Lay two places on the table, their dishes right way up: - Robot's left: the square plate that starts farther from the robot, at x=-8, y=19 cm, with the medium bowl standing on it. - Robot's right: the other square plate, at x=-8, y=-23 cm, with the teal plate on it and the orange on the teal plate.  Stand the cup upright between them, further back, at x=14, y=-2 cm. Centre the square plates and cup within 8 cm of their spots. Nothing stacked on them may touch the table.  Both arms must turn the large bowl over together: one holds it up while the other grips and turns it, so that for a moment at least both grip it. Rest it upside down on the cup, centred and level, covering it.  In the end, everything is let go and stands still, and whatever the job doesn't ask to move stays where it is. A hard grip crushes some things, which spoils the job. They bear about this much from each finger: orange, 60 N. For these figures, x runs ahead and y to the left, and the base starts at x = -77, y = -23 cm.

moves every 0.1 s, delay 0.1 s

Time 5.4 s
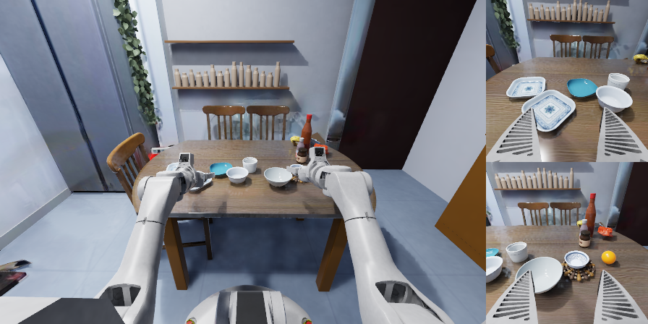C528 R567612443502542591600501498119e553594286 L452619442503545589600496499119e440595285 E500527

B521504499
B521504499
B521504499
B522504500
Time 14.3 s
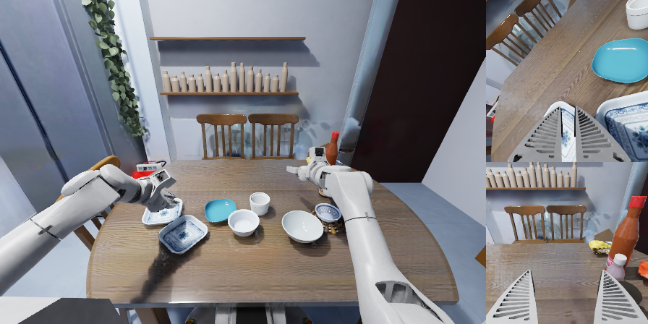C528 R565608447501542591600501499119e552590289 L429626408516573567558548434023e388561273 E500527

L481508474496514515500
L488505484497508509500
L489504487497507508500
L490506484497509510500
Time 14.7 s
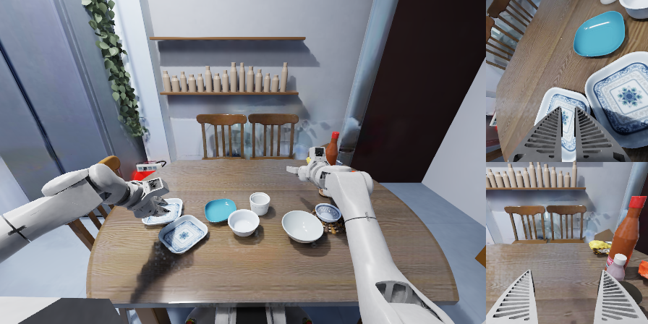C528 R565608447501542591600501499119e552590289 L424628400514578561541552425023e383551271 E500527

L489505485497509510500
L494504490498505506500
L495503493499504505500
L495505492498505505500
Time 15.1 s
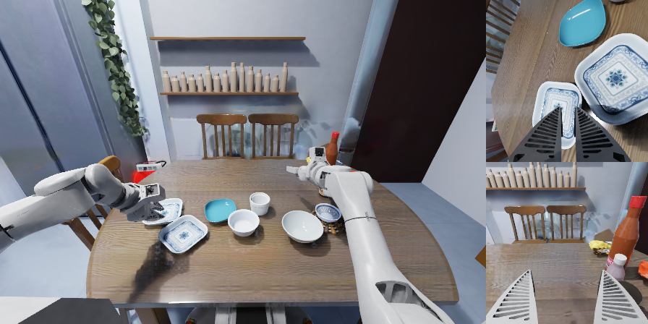C528 R565608447501542591600501499119e552590289 L421630396511581558529553420023e381546270 E500527

L495505492498505505500
L495503495499504504500e500501497
L496504495499504504500e500504496
L499504496499502502500
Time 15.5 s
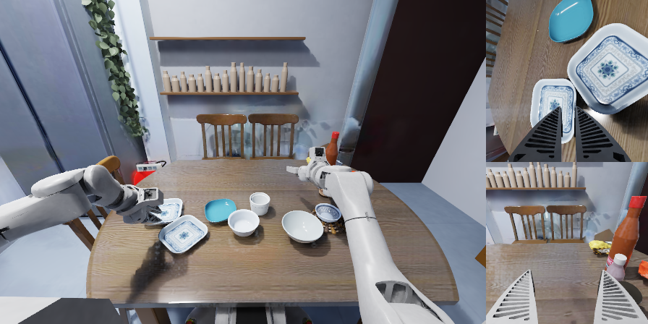C528 R565608447501542591600501499119e552590289 L420631393509583555520553417023e381545269 E500527

L498503497499502502500
L497504497499503503500
L496504497499503503500
L497502499e501504498
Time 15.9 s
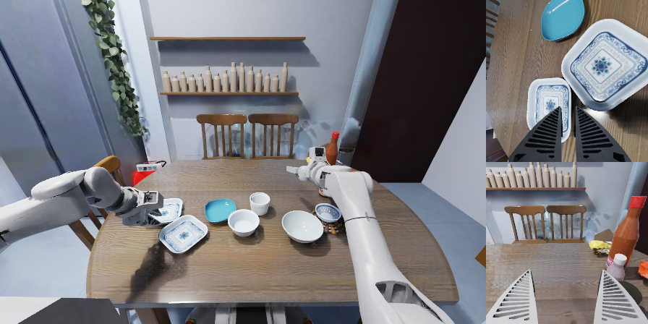C528 R565608447501542591600501499119e552590289 L419633391509584554516552416023e381545269 E500527

L498500500e501506498
hold
hold
hold
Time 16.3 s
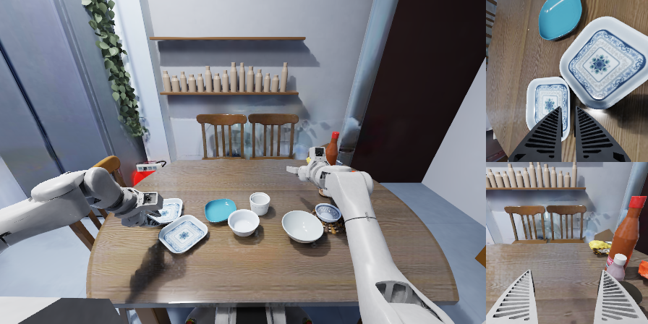C528 R565608447501542591600501499119e552590289 L419633391509584554515552416023e381546269 E500527

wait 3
L499503502
L499506504
L499510507
L498512511
L498512512
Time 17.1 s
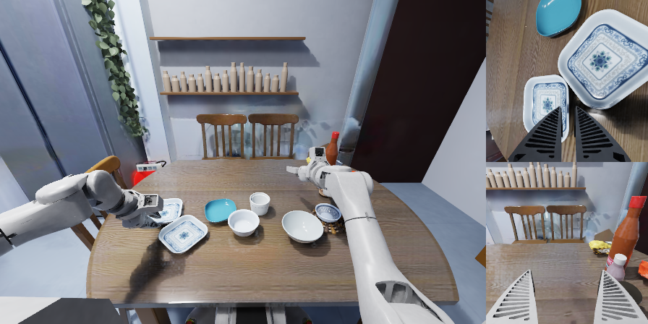C528 R565608447501542591600501499119e552590289 L418637393508584553515551416023e382548270 E500527

L499511512501500501500
L500508509501500501490
L501504507501500500490
L500501505501500500484
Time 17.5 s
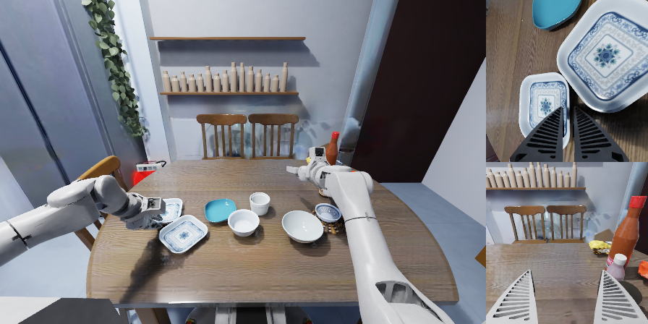C528 R565608447501542591600501499119e552590289 L417641396508584553515552416012e383551273 E500527

L500500503500500500489
hold
hold
hold
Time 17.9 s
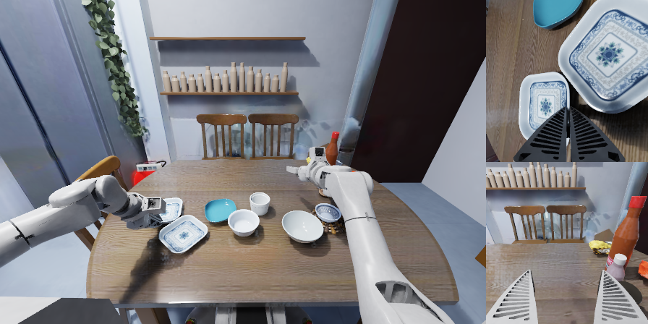C528 R565608447501542591600501499119e552590289 L417641397507584553515552416002e383551273 E500527

L501492500
L501485500
L500476501
L500473501
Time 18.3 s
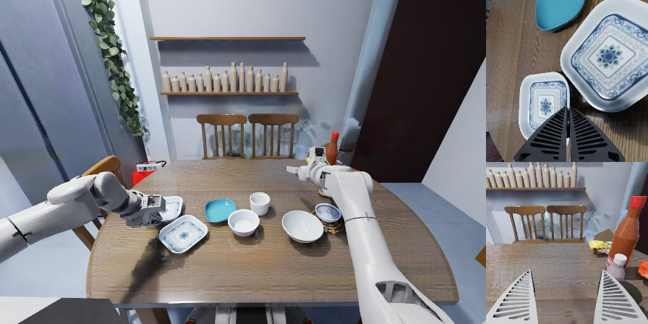C528 R565608447501542591600501499119e552590289 L417637396507584553514552416002e383549273 E500527

L500475501
L500479501
L500488500
L500494501
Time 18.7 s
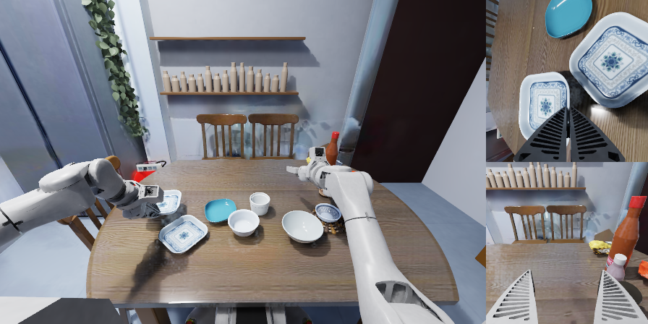C528 R565608447501542591600501499119e552590289 L417629397507584554514552416002e382546273 E500527

L501498500
hold
hold
hold
hold
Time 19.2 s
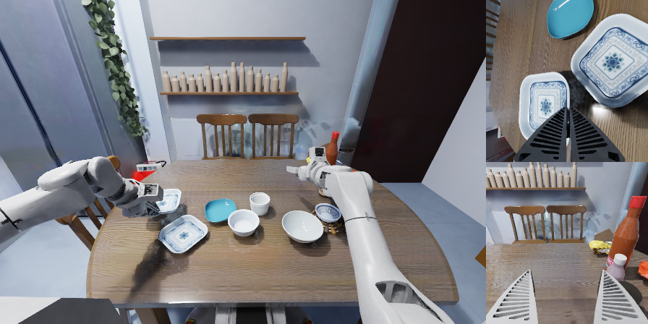C528 R565608447501542591600501499119e552590289 L417629397507584554515552416002e382546273 E500527

L499499496
L498500492
L496502482500498500499
L495504475
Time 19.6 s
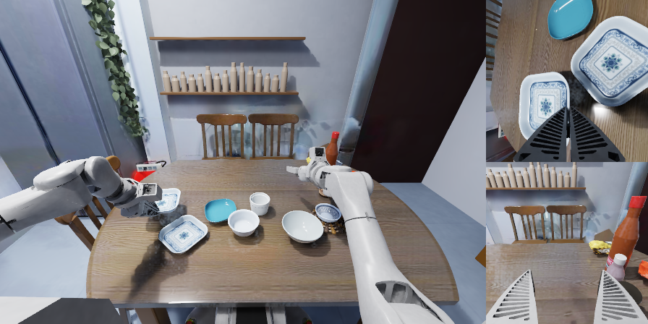C528 R565608447501542591600501499119e552590289 L416627395507583555516553417002e381544269 E500527

L494508465499498500499
L492510459498497500499e496504464
L493515455497497500499e498510462
L495517454497497499499
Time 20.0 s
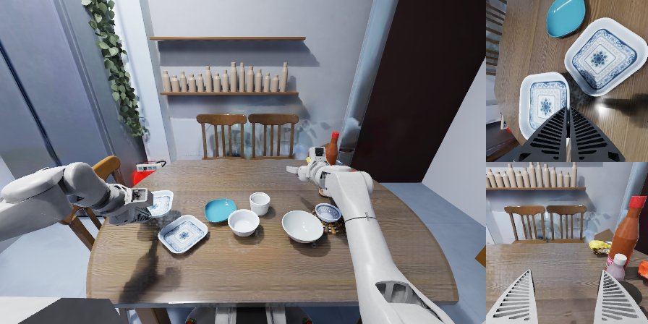C528 R565608447501542591600501499119e552590289 L413625383505583556520554418002e379543257 E500527

L494515455497498500499
L494515456497498500499
L494518458
L494520460498498499499
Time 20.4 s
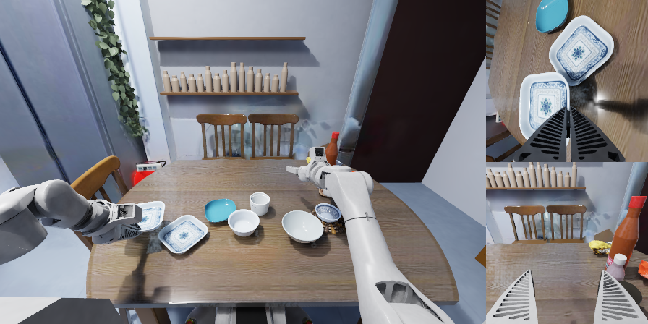C528 R565608447501542591600501499119e552590289 L410628368504583555522553418002e379546243 E500527

L496519464
L498512477
L498513484
L497512488
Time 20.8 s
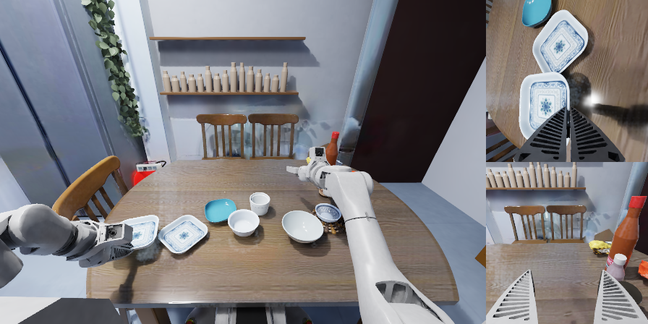C528 R565608447501542591600501499119e552590289 L409634358504584554524552418002e381548233 E500527

L497512488
L497510491
L498506495
L498505497
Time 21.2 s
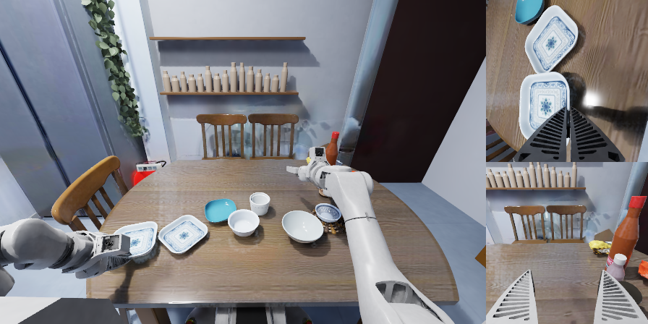C528 R565608447501542591600501499119e552590289 L409637354504584554524552418002e382548229 E500527

L497506497
L498508496
L498509496
L498508496
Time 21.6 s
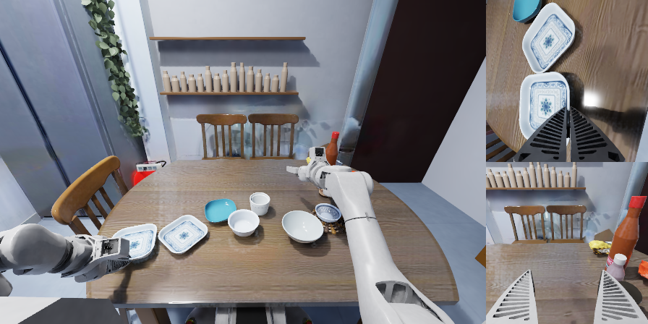C528 R565608447501542591600501499119e552590289 L408639354504584554524552418002e382549228 E500527

L498506497
L499506498
L499504499
L499502499
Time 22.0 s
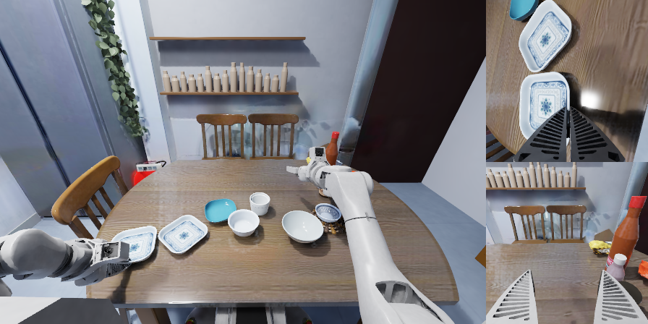C528 R565608447501542591600501499119e552590289 L408641353504584554524552418002e382549228 E500527

hold
hold
L499501500501500501517
L499501500501500501517
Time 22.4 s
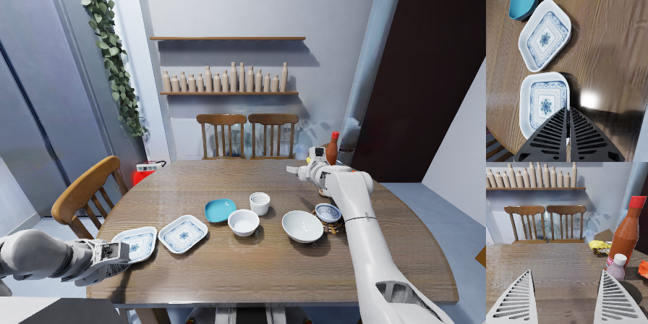C528 R565608447501542591600501499119e552590289 L407641353503584555524552418005e383549227 E500527

L503494496500500500513
L504487494
L510479494500501500516
L516475494500502499516
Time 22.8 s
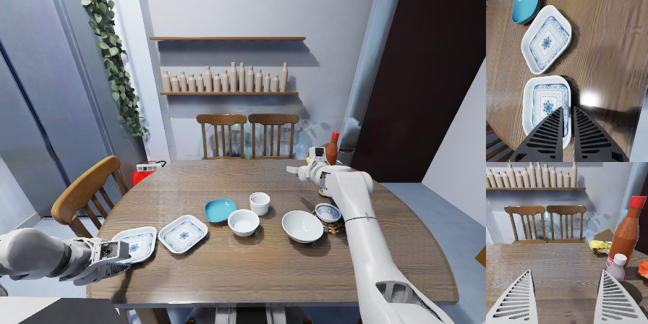C528 R565608447501542591600501499119e552590289 L410636351504584555523552418024e382548227 E500527

L524477500500503498509
L530482504499503498500
L520488505
L522492508501502498500
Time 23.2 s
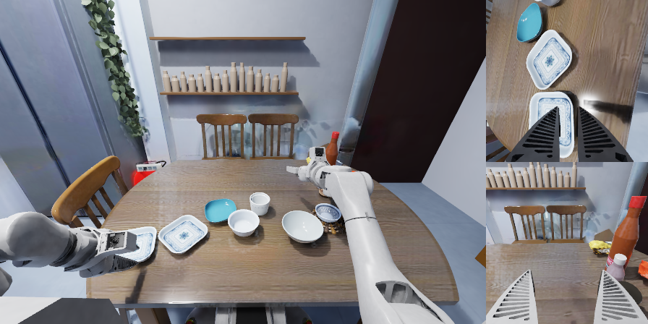C528 R565608447501542591600501499119e552590289 L419629352508584554520552417031e381547230 E500527

L531496509500503497500
L534493512501504498500
L534492514501504498500
L535494514501504497500
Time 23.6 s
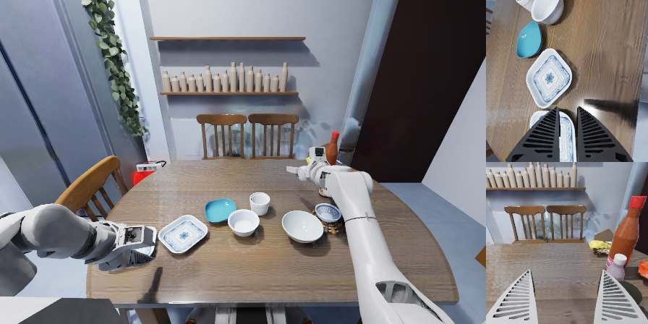C528 R565608447501542591600501499119e552590289 L433629354514584552518550415031e380548238 E500527

L533493515501503498500
L533494515501503498500
L532492517502504498500
L532492517502504498500
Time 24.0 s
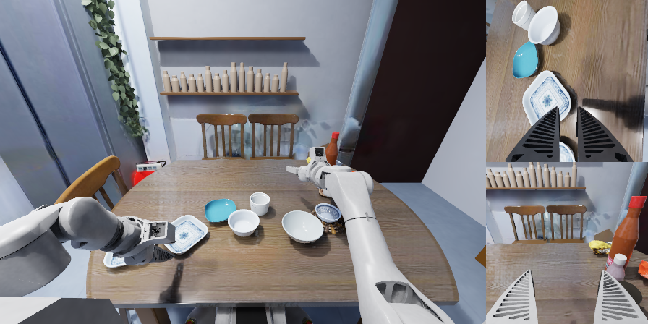C528 R565608447501542591600501499119e552590289 L448629358520584550515548414031e380549251 E500527

L533492517502503498500
L533490519502503498500
L532489520502503498500
L532488520503503497500
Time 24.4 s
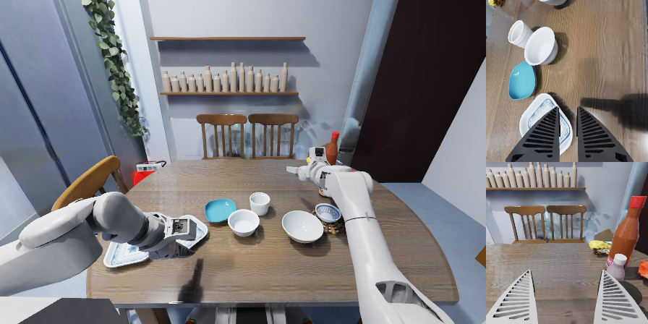C528 R565608447501542591600501499119e552590289 L462630361526584548511547412031e382552263 E500527

L532488521503503497500
L533493517502503497500
L533491519502503498500
L534493518501503498500
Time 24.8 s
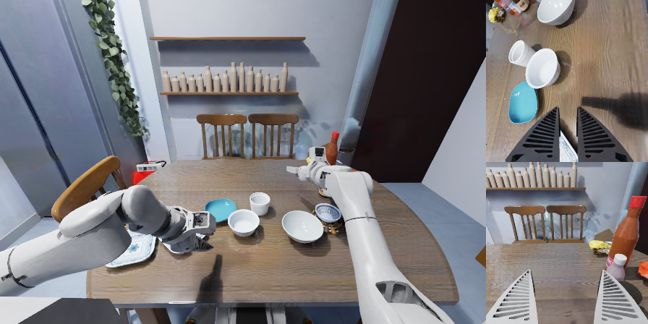C528 R565608447501542591600501499119e552590289 L476629365531583547507547412031e387557275 E500527

L534491520502503497500
L532492517502503497500
L528494513501503498500
L523495511501503498500
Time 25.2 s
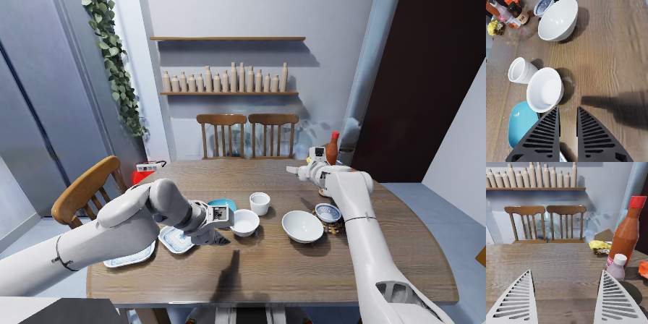C528 R565608447501542591600501499119e552590289 L489628370536581545504547412031e393562284 E500527

L519495510
L516497507501501499500
L509497506
L506498505500500499500e501497506
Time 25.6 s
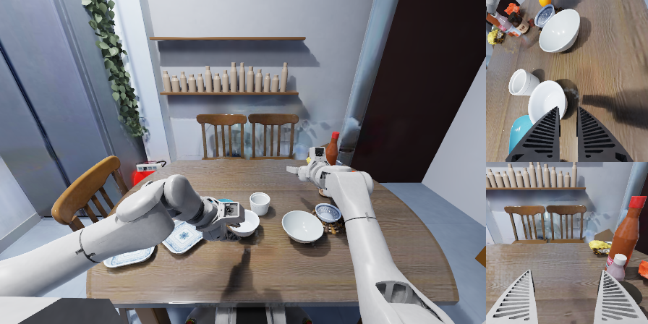C528 R565608447501542591600501499119e552590289 L496627372539580545503548412031e396564289 E500527

L506499504e501496507
L505499504500500500500
L506499503500501499500
L506499503
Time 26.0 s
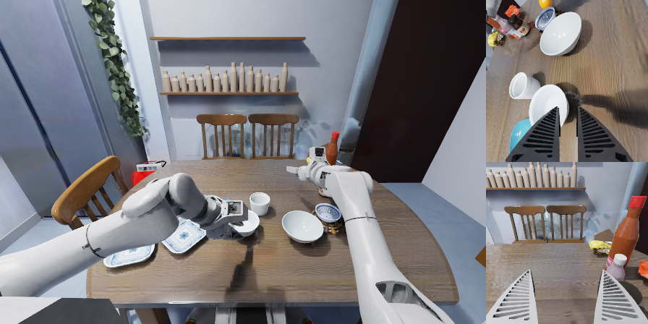C528 R565608447501542591600501499119e552590289 L498627373540580545502548412031e397563291 E500527

L506499503
L505500502
L504499502
L502499502
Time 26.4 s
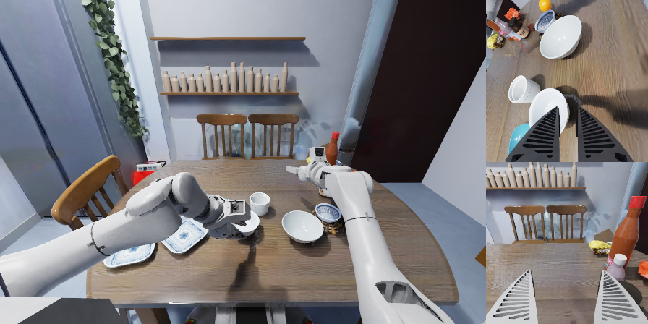C528 R565608447501542591600501499119e552590289 L500627373541580544502548412031e398564292 E500527

L500499502
L498500502
L498501502
L499500501
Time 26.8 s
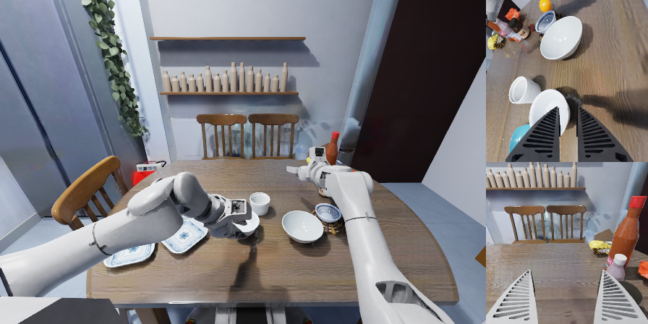C528 R565608447501542591600501499119e552590289 L500627374540580544502548412031e398564292 E500527

hold
hold
hold
L501503502
L501506504
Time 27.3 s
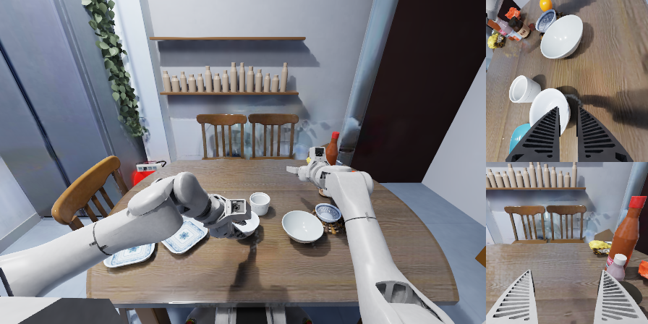C528 R565608447501542591600501499119e552590289 L500627374540580545503548412031e399564292 E500527

L500511508
L501516510500501499500
L502518508
L501518507
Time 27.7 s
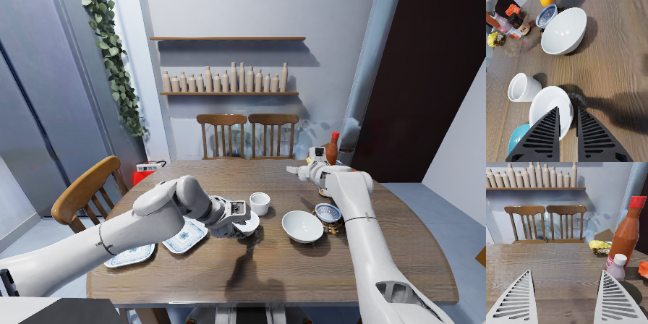C528 R565608447501542591600501499119e552590289 L500632379540579545503548413031e400565292 E500527

L501513504
L502510501
L503506499499501499469
L503504497499501499469
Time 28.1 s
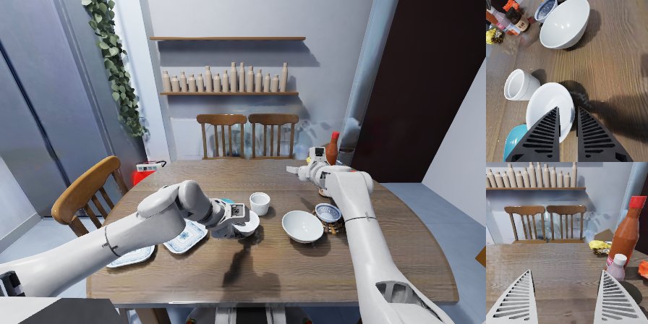C528 R565608447501542591600501499119e552590289 L500636381541579545503548412013e400567292 E500527

L501501498499500500488
L501500499
hold
hold
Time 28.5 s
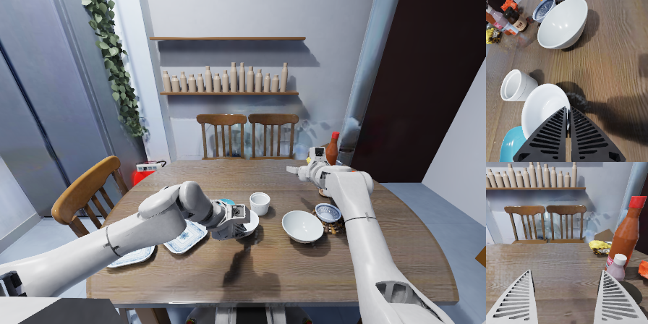C528 R565608447501542591600501499119e552590289 L500636380541580544503547412005e401567292 E500527

L500492500
L500485500
L500473502
L499466502
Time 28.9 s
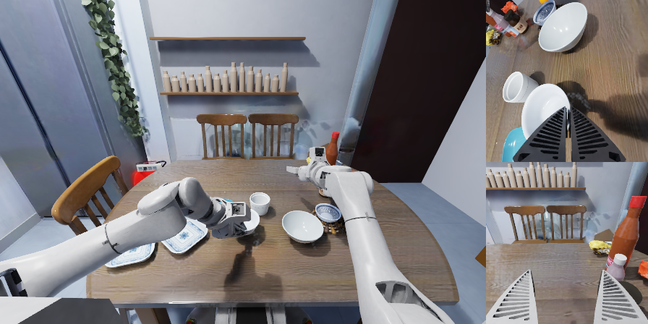C528 R565608447501542591600501499119e552590289 L500632379541580543502547412005e400565293 E500527

L499468503
L499475504
L499486503
L499493503
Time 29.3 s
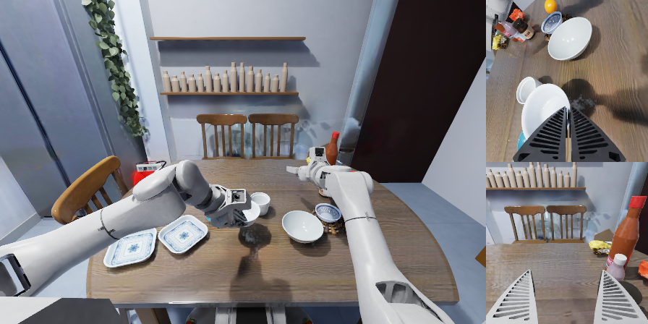C528 R565608447501542591600501499119e552590289 L500622380541580544502547412005e400562296 E500527

L499497501
L499498501
L499498501
L499498501
L499499501
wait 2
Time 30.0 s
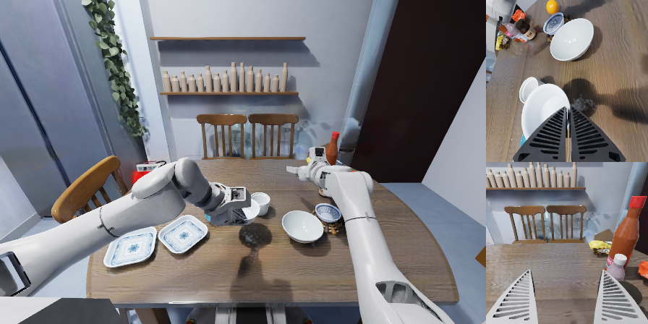C528 R565608447501542591600501499119e552590289 L500622380541580544503547412005e399561296 E500527

L496500499
L492500498
L485502494500500500496
L479502492500499500496
L472505489
